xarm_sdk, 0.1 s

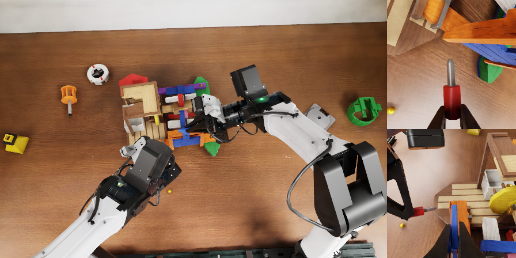R 323 24 162, -10 87 -48, 99 11 -1, 6. L 244 78 104, 46 -33 -82, 44 -72 54, 12. Camera 19 32 914, 37 -2 -93, -4 -100 0
right.set_servo_cartesian([323.2, 23.9, 161.5, -178.9, -61.6, 95.1])
right.set_gripper_position(50)
left.set_servo_cartesian([244.4, 77.9, 103.7, 146.9, -10.6, 38.6])
left.set_gripper_position(107)

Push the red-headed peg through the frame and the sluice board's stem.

right.set_servo_cartesian([323.2, 23.9, 161.7, -179.0, -61.6, 95.1])
right.set_gripper_position(30)
left.set_servo_cartesian([236.8, 52.0, 113.0, 139.3, -13.8, 29.7])
left.set_gripper_position(0)
